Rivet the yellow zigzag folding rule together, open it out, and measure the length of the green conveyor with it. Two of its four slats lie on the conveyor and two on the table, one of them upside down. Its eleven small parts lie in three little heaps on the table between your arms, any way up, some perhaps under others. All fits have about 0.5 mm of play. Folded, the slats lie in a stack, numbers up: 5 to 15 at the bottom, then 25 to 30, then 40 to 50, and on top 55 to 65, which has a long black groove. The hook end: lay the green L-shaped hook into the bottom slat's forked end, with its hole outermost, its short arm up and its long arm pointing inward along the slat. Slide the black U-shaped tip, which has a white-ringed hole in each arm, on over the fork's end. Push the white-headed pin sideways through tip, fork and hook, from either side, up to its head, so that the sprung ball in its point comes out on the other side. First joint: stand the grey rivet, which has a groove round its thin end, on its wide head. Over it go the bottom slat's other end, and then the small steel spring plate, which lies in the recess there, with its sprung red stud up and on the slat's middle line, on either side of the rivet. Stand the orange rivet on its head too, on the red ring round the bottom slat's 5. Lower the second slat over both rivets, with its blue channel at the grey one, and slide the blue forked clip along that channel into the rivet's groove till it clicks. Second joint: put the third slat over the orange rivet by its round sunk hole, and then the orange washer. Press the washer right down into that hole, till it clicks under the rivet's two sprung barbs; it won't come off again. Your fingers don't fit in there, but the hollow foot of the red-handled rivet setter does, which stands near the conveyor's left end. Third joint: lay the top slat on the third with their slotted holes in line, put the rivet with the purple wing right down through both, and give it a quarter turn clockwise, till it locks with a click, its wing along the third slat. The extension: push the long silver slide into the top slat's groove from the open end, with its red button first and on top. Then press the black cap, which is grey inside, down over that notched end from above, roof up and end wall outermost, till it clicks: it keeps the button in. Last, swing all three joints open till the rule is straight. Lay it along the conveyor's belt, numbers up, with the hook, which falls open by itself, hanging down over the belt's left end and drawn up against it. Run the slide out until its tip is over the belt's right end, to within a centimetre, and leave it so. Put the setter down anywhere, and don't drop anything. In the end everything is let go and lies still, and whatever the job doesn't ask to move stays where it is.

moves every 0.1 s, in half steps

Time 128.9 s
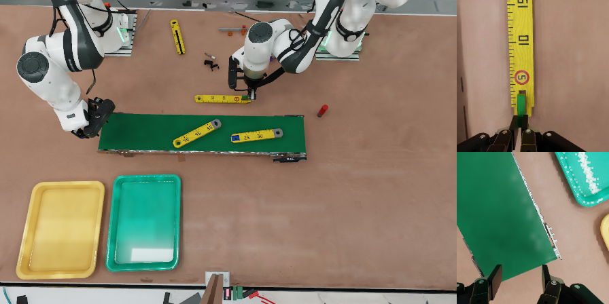C571 R391724347501600500456500410053e369597448 L526753396500600499504501600010e597604441

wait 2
L502506500
L502512500498498500491
L502516500
L500518500
L496518498
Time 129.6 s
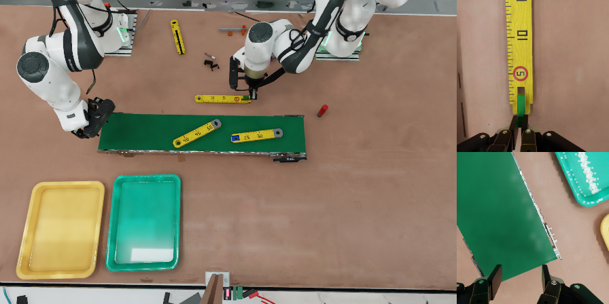C571 R391724347501600500456500410053e369597448 L527754396501600499503501600010e597604441

L492516496
L490516496
L490516496
L488516496
L488514496
L488514496
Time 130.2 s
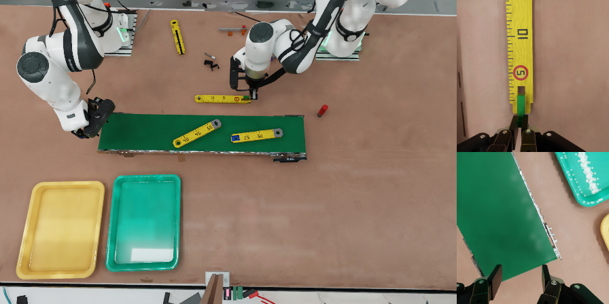C571 R391724347501600500456500410053e369597448 L527754396501600499503501600010e597605441

L490514498
L492516498
L494514498
L496510498
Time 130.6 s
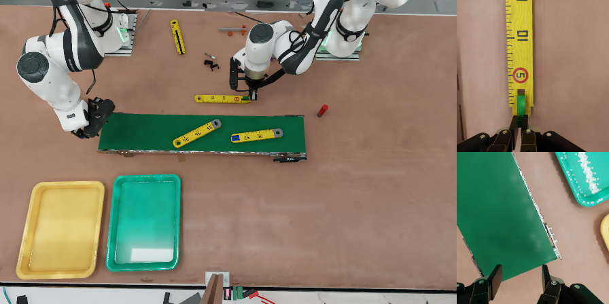C571 R391724347501600500456500410053e369597448 L527756396500600498503502600010e596605440

L496504496
L494498496
L494496496
L494496496
